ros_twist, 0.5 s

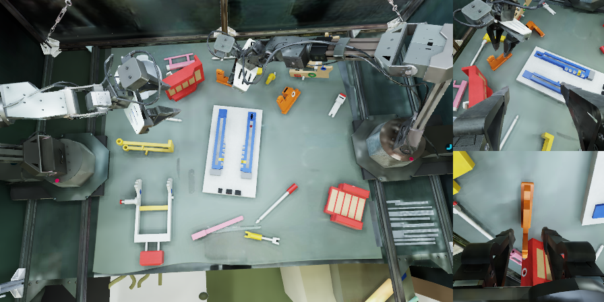R 246 -18 58, 19 45 -87, -93 37 -1, 32. L 97 139 236, 28 -77 -57, -93 -36 2, 62. Camera -204 20 861, 26 -1 -97, -6 -100 -1

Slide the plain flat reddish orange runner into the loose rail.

right_twist: {linear: {x: 0.002, y: 0.002, z: -0.009}, angular: {x: 0.00, y: 0.00, z: -0.02}}
right_gripper: {position: 0.032}
left_twist: {linear: {x: 0.000, y: 0.000, z: 0.000}, angular: {x: 0.00, y: 0.00, z: 0.00}}
left_gripper: {position: 0.063}
